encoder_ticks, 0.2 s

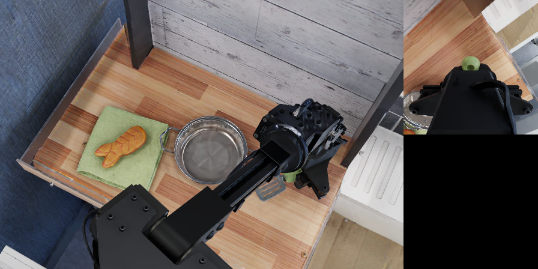R joints -14 22 11 -1 55 22, 343 -85 52, -1 -1 -100, -58 -82 1, 20. Camera 74 -89 769, 33 18 -93, 48 -87 0
1893,2296,2169,2033,2670,2304,20

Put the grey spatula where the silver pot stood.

1898,2318,2178,2028,2635,2306,8
